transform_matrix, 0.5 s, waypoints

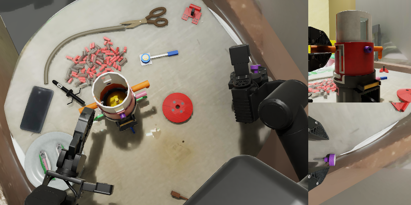R 243 -401 64, 26 -57 -78, -54 -76 37, 55. L 415 60 155, 59 -81 -2, 0 2 -100, 16. Camera 182 20 1005, 17 -13 -98, -61 -79 0
right matrix: 0.803 -0.535 0.263 0.243 -0.321 -0.760 -0.566 -0.401 0.503 0.370 -0.781 0.064; gripper: 0.055
left matrix: -0.811 0.003 0.585 0.415 -0.585 0.021 -0.811 0.060 -0.015 -1.000 -0.016 0.155; gripper: 0.016

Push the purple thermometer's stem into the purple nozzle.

right matrix: 0.789 -0.572 0.226 0.239 -0.393 -0.752 -0.530 -0.414 0.473 0.329 -0.817 0.060; gripper: 0.056
left matrix: -0.811 0.002 0.586 0.415 -0.585 0.022 -0.810 0.060 -0.015 -1.000 -0.016 0.155; gripper: 0.000
